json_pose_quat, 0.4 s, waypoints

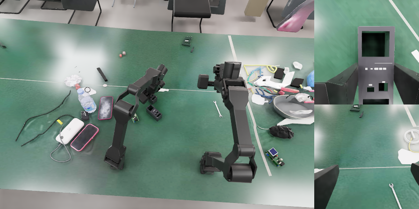R 355 -231 286, 78 -1 -63, -1 -100 0, 86. L 405 93 43, 17 20 -97, 78 -63 1, 38. Camera -157 24 921, 49 2 -87, 5 -100 1
{"right": {"position": [0.355, -0.231, 0.286], "rotation": [0.003, 0.903, -0.007, 0.431], "gripper": 0.086}, "left": {"position": [0.405, 0.093, 0.043], "rotation": [0.054, -0.894, -0.428, -0.120], "gripper": 0.038}}

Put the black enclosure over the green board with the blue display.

{"right": {"rotation": [0.003, 0.902, -0.006, 0.431]}, "left": {"position": [0.405, 0.094, 0.050], "rotation": [0.051, -0.893, -0.430, -0.120], "gripper": 0.032}}
